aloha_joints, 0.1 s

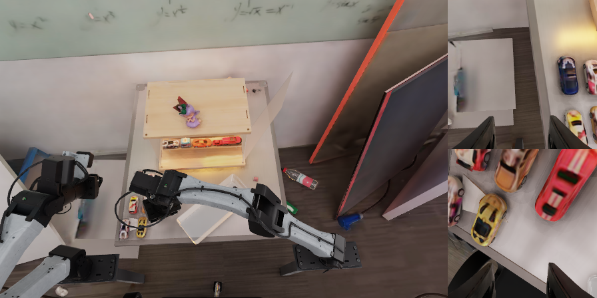R joints 72 147 139 -65 -12 49, 145 154 75, -11 34 -93, 39 -85 -36, 40. L joints -14 52 43 -46 -5 -7, 242 344 163, 58 -6 -81, -10 -99 0, 40. Camera -93 -42 956, 47 -3 -88, -5 -100 1
[-0.247, 0.902, 0.747, -0.804, -0.083, -0.122, 0.41, 1.250, 2.562, 2.430, -1.136, -0.217, 0.859, 0.41]

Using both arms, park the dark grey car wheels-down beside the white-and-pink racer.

[-0.247, 0.902, 0.747, -0.804, -0.083, -0.122, 0.42, 1.222, 2.511, 2.442, -1.233, -0.269, 0.667, 0.41]
